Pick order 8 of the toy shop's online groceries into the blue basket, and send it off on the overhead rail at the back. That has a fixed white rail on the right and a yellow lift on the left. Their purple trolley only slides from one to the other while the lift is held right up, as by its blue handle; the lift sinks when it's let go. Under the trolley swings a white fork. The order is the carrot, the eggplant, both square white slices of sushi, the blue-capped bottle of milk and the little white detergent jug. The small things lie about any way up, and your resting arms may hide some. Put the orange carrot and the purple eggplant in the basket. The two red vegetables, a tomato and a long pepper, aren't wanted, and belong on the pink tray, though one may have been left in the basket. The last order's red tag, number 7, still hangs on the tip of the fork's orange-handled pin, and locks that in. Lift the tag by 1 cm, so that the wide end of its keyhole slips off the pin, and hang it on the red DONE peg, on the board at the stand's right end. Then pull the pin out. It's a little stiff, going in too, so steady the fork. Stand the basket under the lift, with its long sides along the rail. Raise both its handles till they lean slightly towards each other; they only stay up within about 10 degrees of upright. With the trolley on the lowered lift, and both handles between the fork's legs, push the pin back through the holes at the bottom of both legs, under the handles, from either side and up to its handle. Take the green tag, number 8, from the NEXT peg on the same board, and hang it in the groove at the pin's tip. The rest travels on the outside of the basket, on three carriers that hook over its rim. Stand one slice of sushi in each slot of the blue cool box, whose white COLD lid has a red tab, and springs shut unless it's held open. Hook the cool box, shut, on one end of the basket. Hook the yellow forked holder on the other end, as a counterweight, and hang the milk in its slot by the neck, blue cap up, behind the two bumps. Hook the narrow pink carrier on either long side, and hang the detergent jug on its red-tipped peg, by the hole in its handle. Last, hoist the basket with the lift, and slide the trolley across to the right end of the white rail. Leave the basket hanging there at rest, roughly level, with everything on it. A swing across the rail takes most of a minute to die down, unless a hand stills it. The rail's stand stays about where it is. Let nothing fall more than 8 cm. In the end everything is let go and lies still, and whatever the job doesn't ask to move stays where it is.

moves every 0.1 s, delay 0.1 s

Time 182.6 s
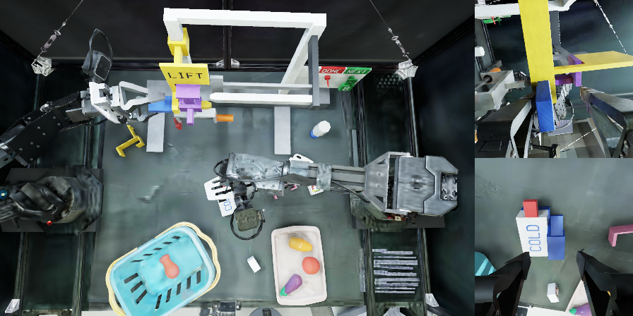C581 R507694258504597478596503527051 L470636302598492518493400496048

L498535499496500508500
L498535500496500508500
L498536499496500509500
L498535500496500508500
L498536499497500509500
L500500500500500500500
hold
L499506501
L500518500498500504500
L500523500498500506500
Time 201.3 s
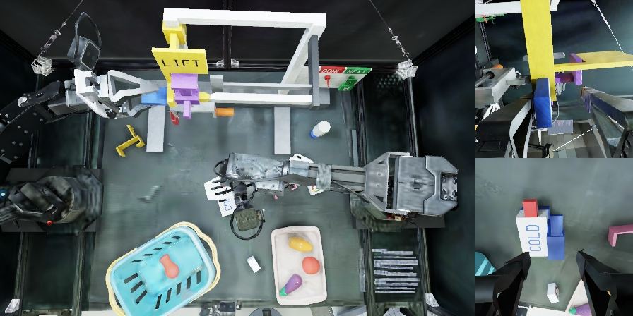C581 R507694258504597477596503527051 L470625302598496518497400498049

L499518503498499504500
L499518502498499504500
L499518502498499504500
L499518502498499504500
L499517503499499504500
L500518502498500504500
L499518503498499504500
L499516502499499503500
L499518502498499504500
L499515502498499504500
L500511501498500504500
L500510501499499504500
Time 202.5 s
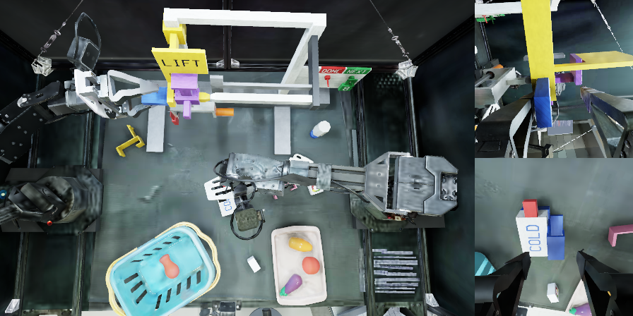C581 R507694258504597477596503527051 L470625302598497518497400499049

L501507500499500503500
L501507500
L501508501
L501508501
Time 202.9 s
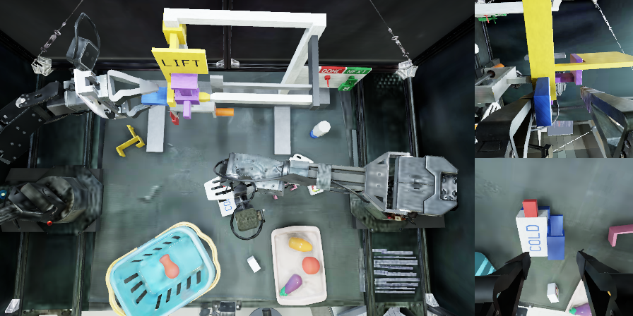C581 R507694258504597477596503527051 L470625302598498518498400500049

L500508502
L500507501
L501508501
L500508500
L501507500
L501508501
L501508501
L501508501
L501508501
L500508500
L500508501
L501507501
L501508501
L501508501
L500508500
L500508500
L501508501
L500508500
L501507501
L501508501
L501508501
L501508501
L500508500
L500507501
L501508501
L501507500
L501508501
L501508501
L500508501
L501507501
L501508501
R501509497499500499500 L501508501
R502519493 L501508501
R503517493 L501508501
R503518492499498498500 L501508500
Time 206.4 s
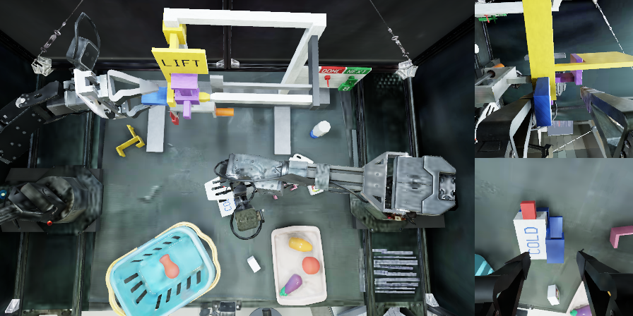C581 R507698258504597477596503526051 L470625302598498518498400499049

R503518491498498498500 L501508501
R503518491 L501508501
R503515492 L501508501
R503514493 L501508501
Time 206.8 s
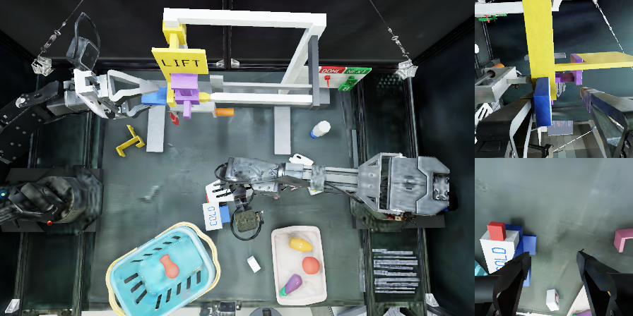C581 R507703256505597476596502527051 L470625302598498518498400499049

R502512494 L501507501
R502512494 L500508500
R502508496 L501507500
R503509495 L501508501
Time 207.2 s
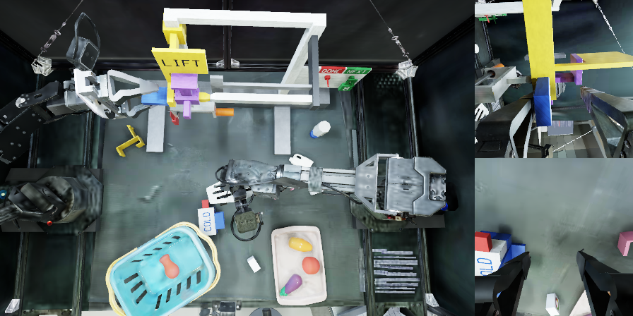C581 R508706255505597476596502527051 L470625302598498518498400500049

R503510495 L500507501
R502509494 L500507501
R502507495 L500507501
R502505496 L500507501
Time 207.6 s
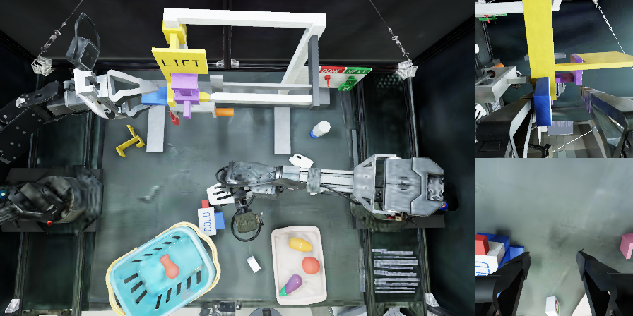C581 R508708255505597476596502527051 L470625302598498518498400500049

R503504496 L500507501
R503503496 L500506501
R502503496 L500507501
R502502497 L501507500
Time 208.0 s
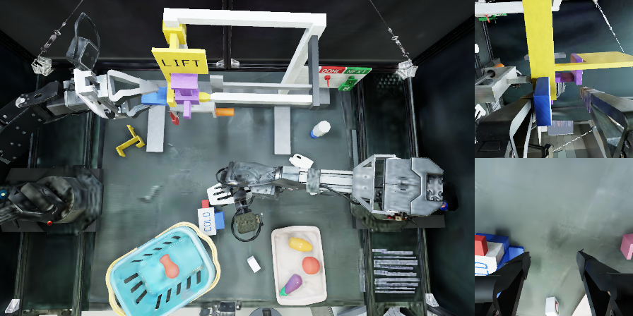C581 R508708255505597476596502527051 L470625302598498518498400500049

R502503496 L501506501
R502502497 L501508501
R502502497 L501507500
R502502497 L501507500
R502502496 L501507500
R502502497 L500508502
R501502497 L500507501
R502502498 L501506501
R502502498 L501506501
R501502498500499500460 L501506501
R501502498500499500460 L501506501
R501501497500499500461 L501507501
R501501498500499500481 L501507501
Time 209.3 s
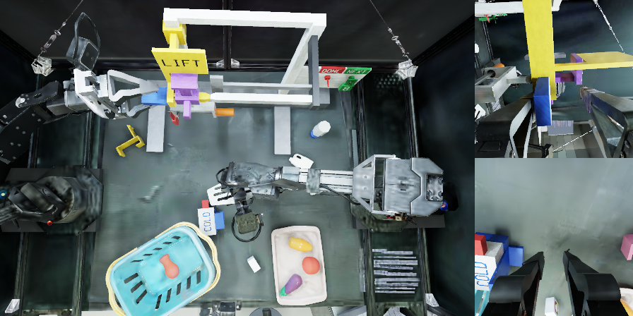C581 R508708255505597476596502528004 L470625302598498518498400500049

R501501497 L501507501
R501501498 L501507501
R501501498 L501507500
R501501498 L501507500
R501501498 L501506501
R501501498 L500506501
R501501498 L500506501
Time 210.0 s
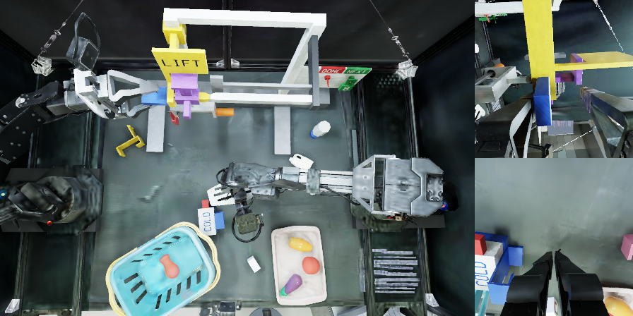C581 R508708254505597476596502528000 L470625302598498518498400500049

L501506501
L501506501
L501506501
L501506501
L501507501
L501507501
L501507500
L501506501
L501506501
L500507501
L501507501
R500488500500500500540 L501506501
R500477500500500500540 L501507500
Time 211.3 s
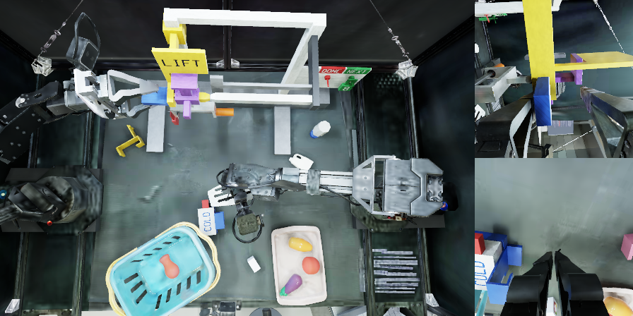C581 R509709254506597476596501529010 L470625302598498518498400500049

R489472492500504501540 L500506500
R477469484500507503522 L501506501
R478476485500506503509 L500506501
R480483484500505502500 L500506500
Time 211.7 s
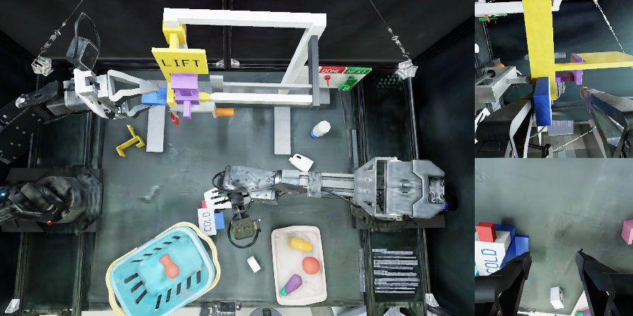C581 R506702251506597475597501524050 L470625302598498518498400500049

R481488486500506502500 L501506501
R480490485499506502500 L501506501
R482491487499505502500 L501506501
R485492490499504501500 L501506501
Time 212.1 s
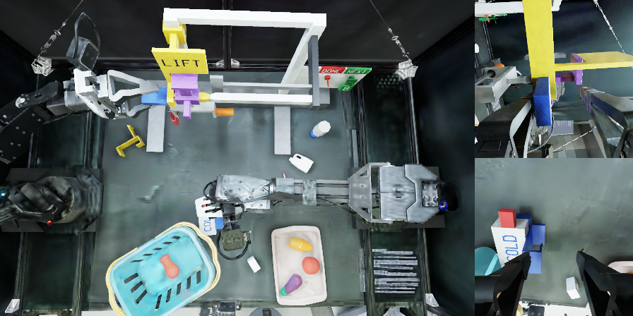C581 R500699245503597475598502518051 L470625302598498518498400500048

R488493493500504501500 L501507501
R489493493500503501500 L501506501
R489493493500503502500 L501506501
R490493493500503501500 L501506501
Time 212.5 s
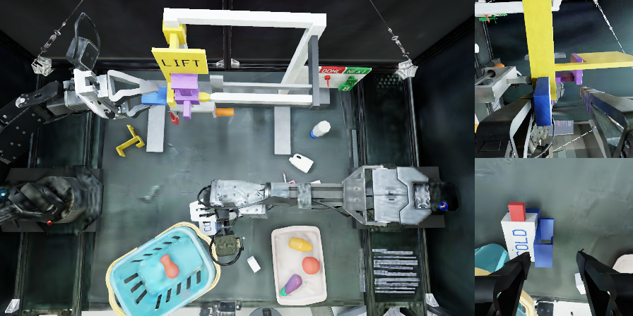C581 R498698243502597475599502515051 L470625302598498518498400499048

R490493494500503501500 L500505500
R491494494 L500505500
R493494497 L501506500
R495495498 L501506501
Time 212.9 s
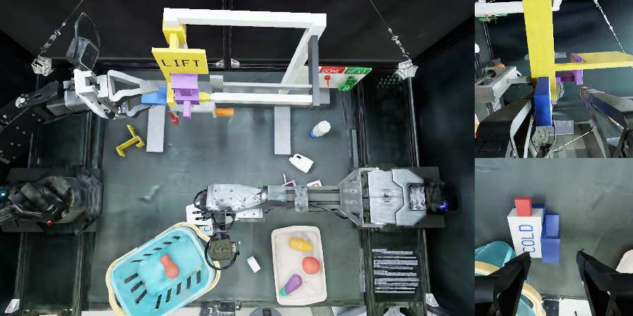C581 R496697241502597475599502513051 L470625302598498518498400499048

R496496500 L500506501
R495496499 L500505501
R495495500 L500505500
R496495500 L501504500
R496495500 L501506501
R496496500 L500505500
R496495500 L500505501
R497496500 L500506501
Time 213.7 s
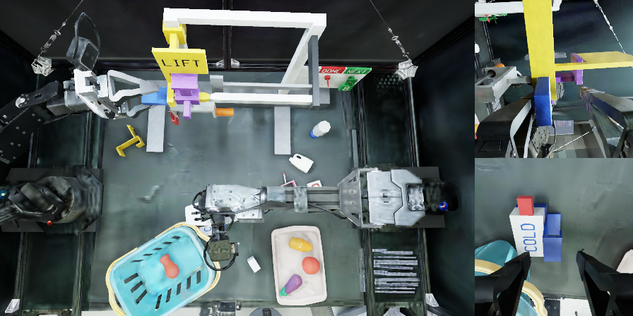C581 R495697241501597475599502512051 L470625302598498518498400499048

R498498500 L500505500
L500505501
L501506500
L500505500
R499499505500498501500 L501505500
R499499509500495501500 L500506501
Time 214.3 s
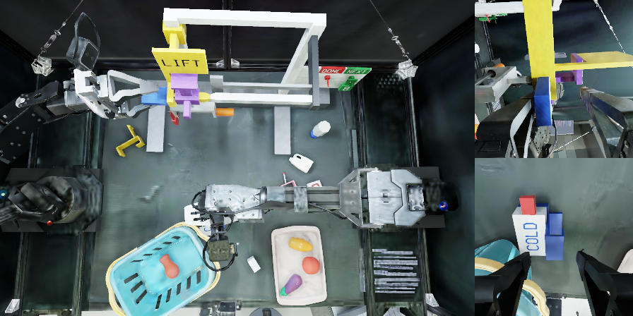C581 R494696241501597475599503512051 L470625302598498518498400499048

R499500512500494500500 L500505500
R499500513500495500500 L500505501
R499501515500496500500 L500504501
R499500514500495500500 L500505500
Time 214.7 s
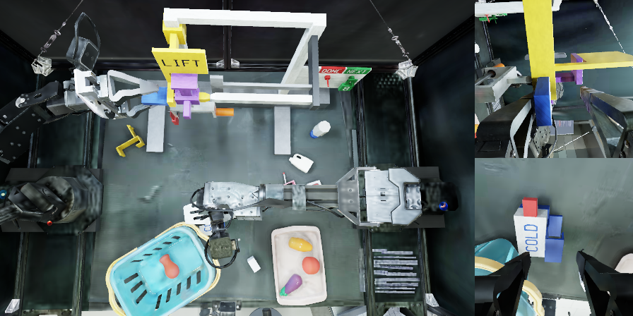C581 R494696243502597474598503520051 L470625302598498518498400499048

R499499513500495500500 L500505500
R499500513500496500500 L500505500
R499501509 L500504501
R500500508 L501506501
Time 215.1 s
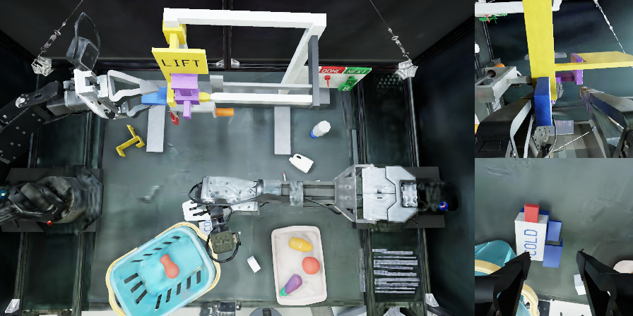C581 R494696245504597475597503524051 L470625302598498518498400499048

R500500505 L501505500
R500500505 L500504501
R499500505 L500504501
R500500505 L500505501
R499500505 L500505501
R500500505 L500505501
R500499505 L500504501
R500499505 L500504501
R500499505 L500504501
R500500505 L500505501
R500500505 L500504501
R500500505 L500504501
R500505496500504500500 L501504500
R501511488500509500500 L500504501
R502515483500511499500 L501503501
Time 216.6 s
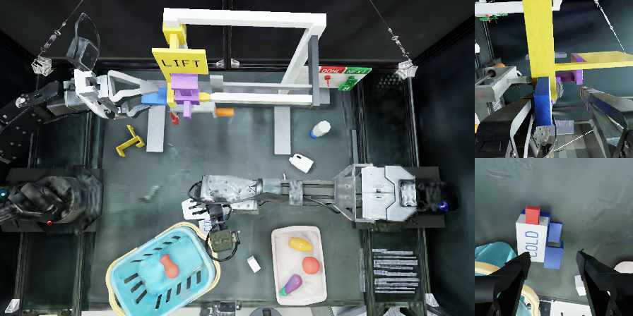C581 R493698245502597475598503520051 L470625302598498518498400499048

R504516479500509499500 L501504500
R504512484499505499500 L500504501
R504512491 L500504501
R503512496 L501503500
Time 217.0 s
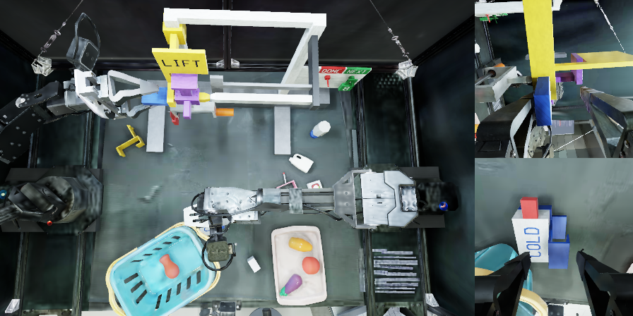C581 R493702240500597474599503512051 L470625302598498518498400499048

R504512497 L501503500
R504513497 L500504501
R504511496 L501504500
R504511497 L500504501
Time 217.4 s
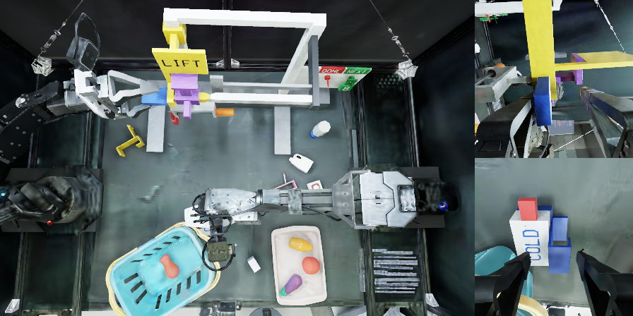C581 R493705239499597474599504512051 L470625302598498518498400499048

R504511497 L500504501
R505513497 L500504501
R505511498 L501503500
R505507499 L501503501
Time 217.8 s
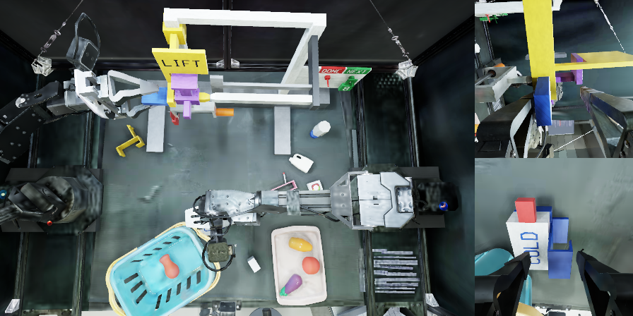C581 R493707238499597474599504511051 L470625302598498518498400499048

R504505499 L500504501
R505505499 L501503501
R504504498 L501503501
R504504500 L501503500
R504504499 L501503500
R504503500 L500503501
R504504499 L501503501
R504504500 L501503501
R504504500 L501503501
R504503499 L500502500
R503503499 L500502500
R502502499 L500502501
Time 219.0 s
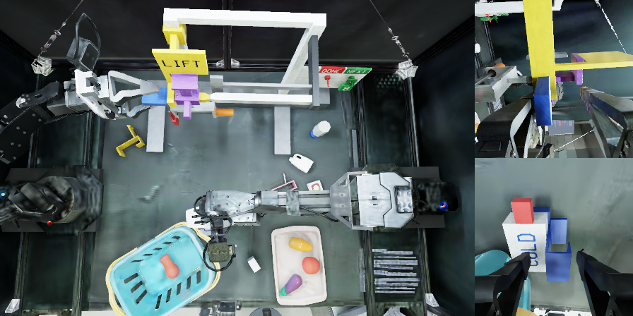C581 R494708238500597474599503511051 L470625302598499518499400499048

R502502499 L501503500
R502502500 L500502501
R502502500 L500502500
R502502499 L501503500
R502502500 L501502500
R502502499 L500502501
L500502500
L500502501
L501503501
L500502501
L500502501
L501503500
L501503500
R500500500500500500460 L500502500
R500500500500500500460 L500502500
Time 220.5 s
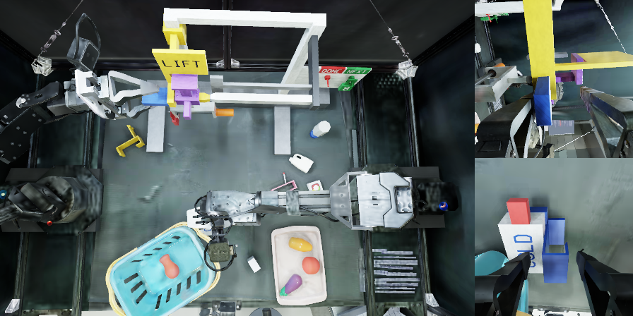C581 R494708238501597474599502511045 L470625302598499518499400499048

R500499500500500500462 L501503501
R500500500501500500476 L501502501
R500500500501500500476 L501503500
R499499501500500501476 L501503501
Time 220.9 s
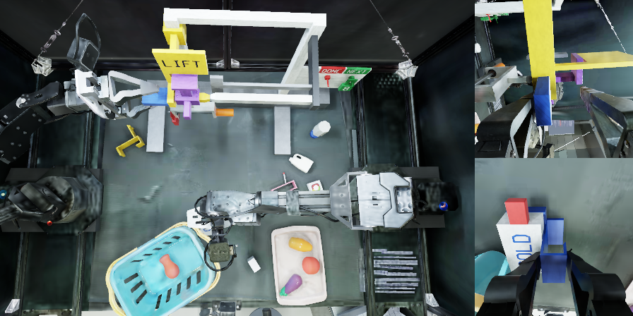C581 R494708238500597474599503511025 L470626302598499518499400500048

L500502500
hold
L501502501
L501502500
L501503501
L501502500
hold
L500502501
L500502500
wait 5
R502493500 L500505500
R505487500 L500509501
R518482499500504500490 L500512501
R529478496500507500490 L500513501
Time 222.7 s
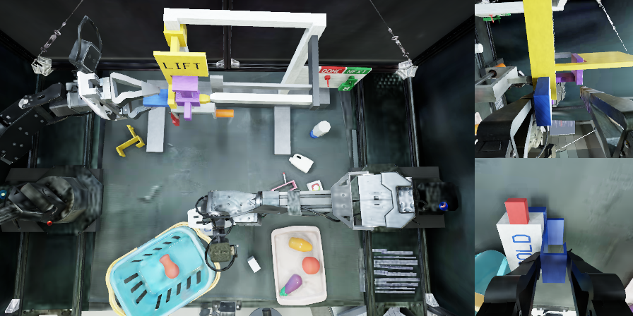C581 R497707238501597474599502511025 L470628302598499518499400499048

R522482496500506501490 L500509501
R523490492500511501490 L500509501
R527495490500517500490 L500509501
R527495487500521500490 L500512501
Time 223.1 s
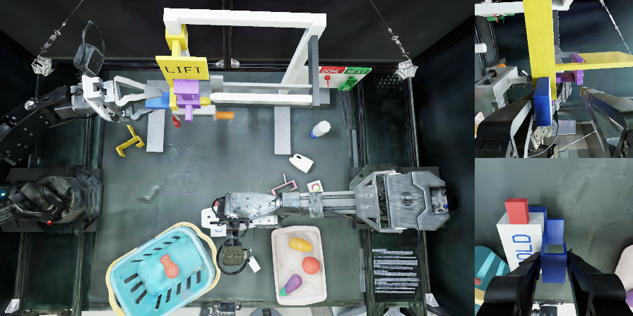C581 R506704236497597475600502497025 L470632302598499518499400499048

R522495486499522501490 L500513501
R517497487499522501490 L499512501
R513497488499522501490 L499513502
R510498488500521500490 L499513502
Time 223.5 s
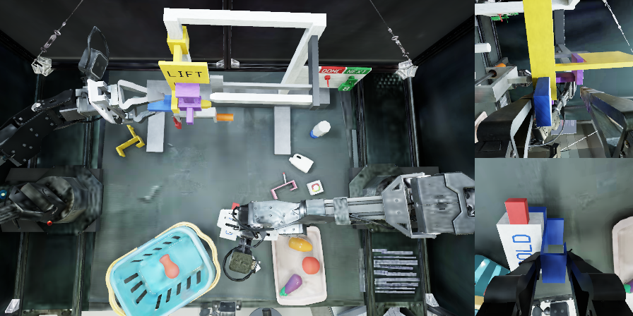C581 R513703232490596476595502470025 L470636302598499518499400499048

R507497488500521500490 L499512502
R505497488500521500490 L499513502
R503498488500521501490 L499513502
R499498489500521501490 L499513502
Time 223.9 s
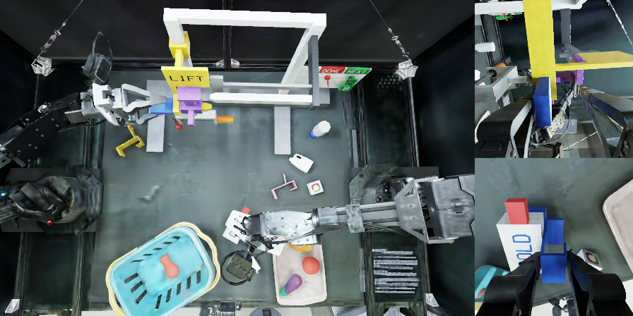C581 R516703228484596479584502445025 L470641302598499517500400499048

R498498489500521501490 L499513502
R495498489500521501490 L499513503
R493498489500521501490 L498512503
R490497488500521501490 L498510501
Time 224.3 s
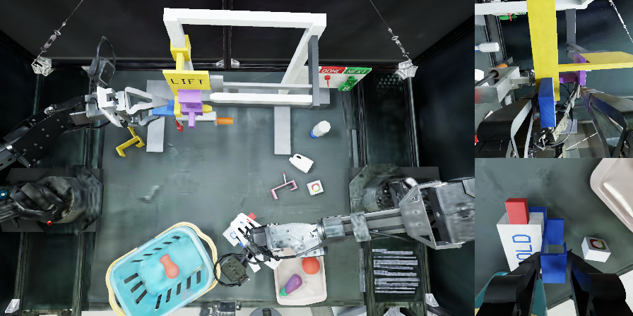C581 R515703224479596484566502425025 L470645302598499518499400499047

R487498489500521501490 L499506501
R481497489500521501490 L499503501
R477499489500521501490 L499502501
R472499488500520501490 L499502501
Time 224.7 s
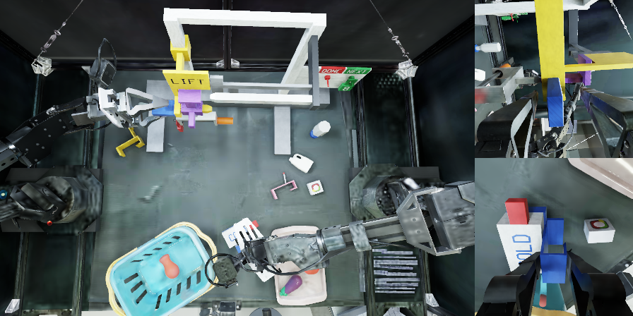C581 R512703221475596489542501409025 L469645302598499518499400500047

R470499490501517501490 L499502502
R473499492501513501490 L499502501
R477503494501509501490 L499502501
R481505495500507500490
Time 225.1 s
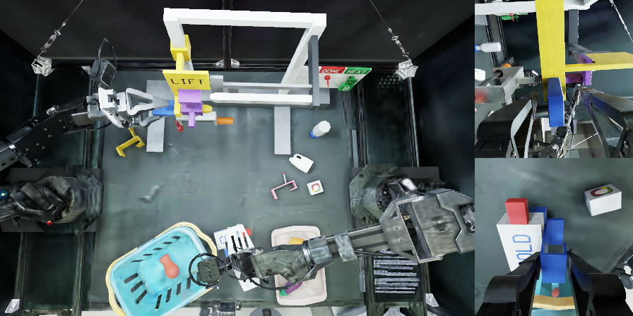C581 R504703218474596494526501403025 L469646302598499518499400500047

R483506496500506500490 L499502501
R484505497500505501490
R487503497501504501490 L499502501
R490503498501503502490
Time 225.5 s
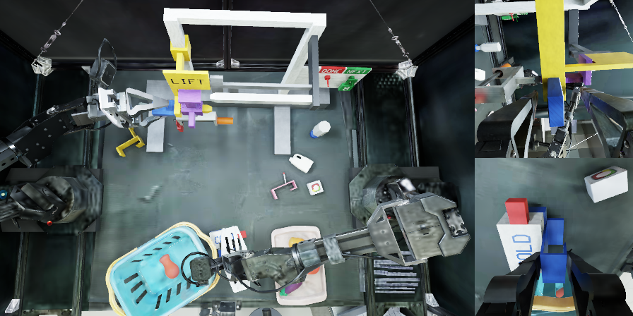C581 R501706217474596496520501402025 L469646302598499518499400500047

R492504498
R494506499 L499502501
R495507499 L499502501
R497505499
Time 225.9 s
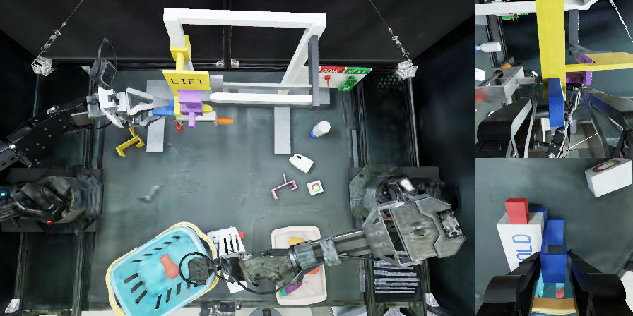C581 R499707217473596496519502402025 L469646302598499518499400500047

R497503500
R498503500
R498502500
R498503500
R498502500
R498502499
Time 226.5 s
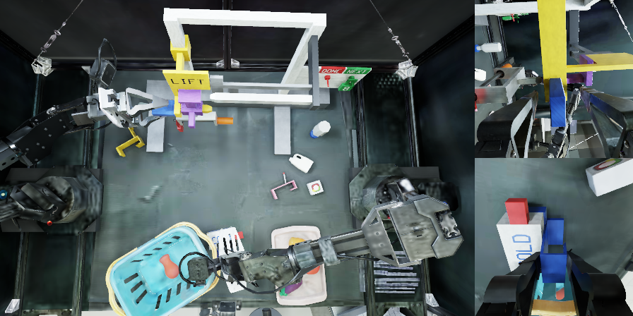C581 R499708217472596497519502402025 L469646302598499518499400500047

hold
R497500500
R498500500
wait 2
R498500500
R498500500
hold
R498500500
R498500500
R498499500
hold
R498500500
R498499500500500500516
R498499500500500500516
R498499500500500500514
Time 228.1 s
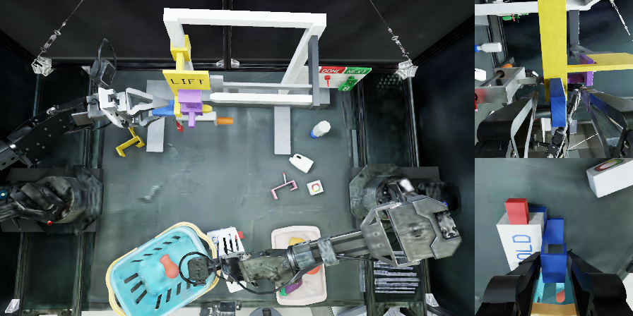C581 R499708217473596497518502402038 L469646302598499518499400500047

hold
hold
hold
R498498500
R498499500
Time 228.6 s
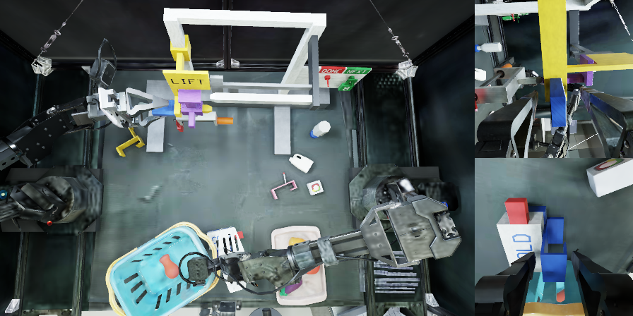C581 R499708216473596497518502402039 L469646302598499518499400500047

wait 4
R503493500 L491500499
R506487500 L482500497
R510473501 L471499492503501501500
R512461501499501501500 L465500486505504501500
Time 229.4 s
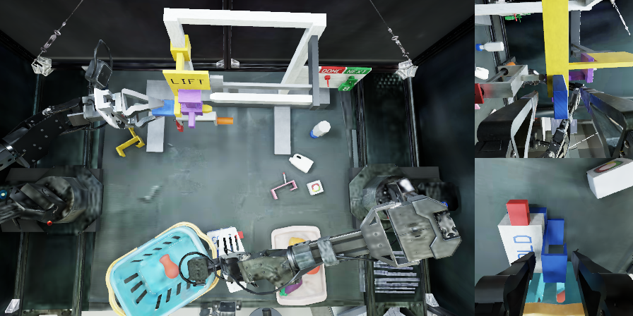C581 R500706217474596498518502402039 L464647301598500518500400500047

R519458508499512501500 L481505472512512505500
R526461514500522501500 L501510460518519508500
R532467519501528501520 L514513451522524509500
R533472521502529501520 L517512449524526508500
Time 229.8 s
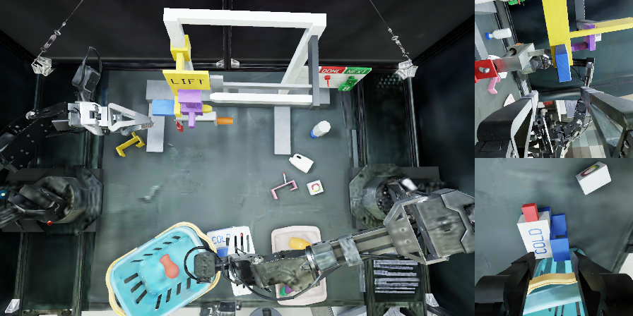C581 R507693221472596503495501400048 L461650290600507501507402481047

R533475522502530501512 L514511452525526506500
R533477523502530501500 L512511454524526505500
R533477523502531501500 L509512456524527504494
R533477523502531501500 L506512456524527503494
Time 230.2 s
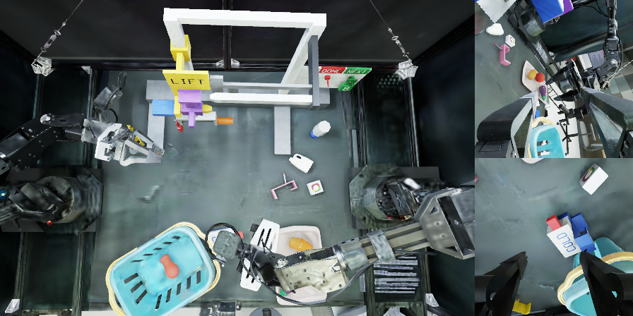C581 R517684228474595514456502410059 L465656274594519473504412452045

R534479523502531500500 L504512457524527502500
R533479524502531500500 L502512458524527501500
R533479524502531500500 L500512461524527500500
R533479524502531500500 L498512463523528499500
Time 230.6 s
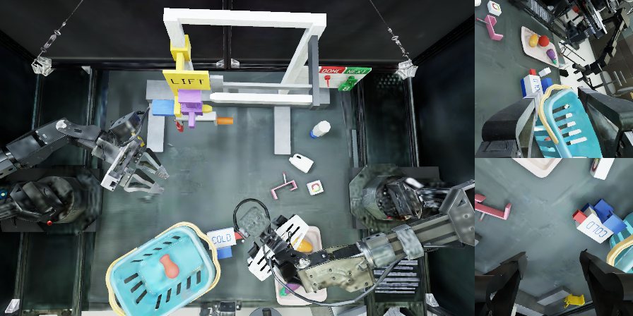C581 R527676235480595524425501434059 L466662260581534452487430430042

R534480524503531500500 L496512465522528498500
R534481525503532499500 L494512467522528497500
R534481526503532499500 L493512469522528497500
R533481526502532499500 L492511471521528496500
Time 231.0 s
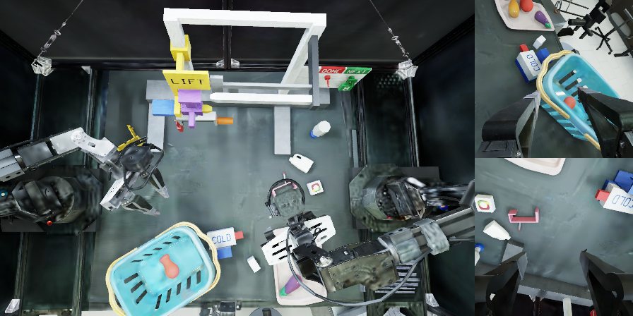C581 R537668241489595531405500468059 L464667248562548438461450422042

R528483525502528499500 L491511473521529496500
R524486521502524499500 L491511474520529495500
R515492513501515499500 L491510476520529494500
R508496508501507499500 L491510478519529494500
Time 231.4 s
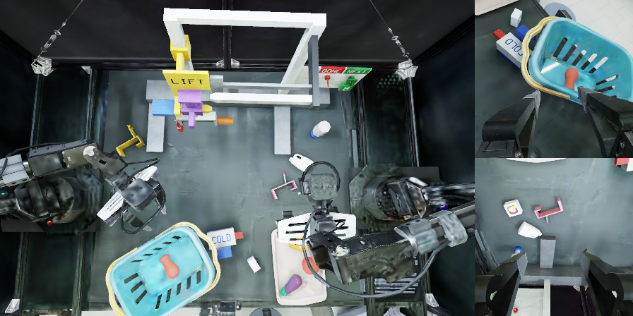C581 R545662247498594534400500496059 L460672239542562433433471432042

R503499504 L491510480519530494500
R502500504 L491509483518530493500
R501500504 L491508484518530493500
R501501504 L491508486517529493500
